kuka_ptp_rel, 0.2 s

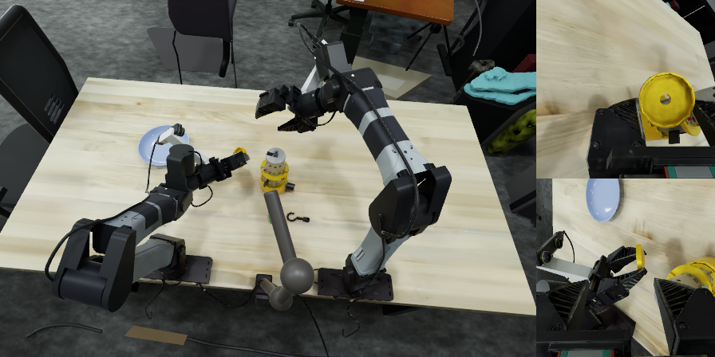R joints 22 97 99 -59 -38 26, 340 16 268, 16 73 -66, 19 -68 -70, 79. L joints -8 61 15 21 30 -38, 305 109 123, 71 -60 -36, -19 -66 72, 63. Camera -170 -8 846, 50 3 -87, 9 -100 2

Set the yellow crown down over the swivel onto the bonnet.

R: PTP_REL {A1 -0.27, A2 4.08, A3 5.11, A4 -3.03, A5 -1.90, A6 5.49}
R: GRIP(79.2)
L: PTP_REL {A1 -0.95, A2 5.31, A3 0.44, A4 11.00, A5 -2.07, A6 -8.80}
L: GRIP(56.7)
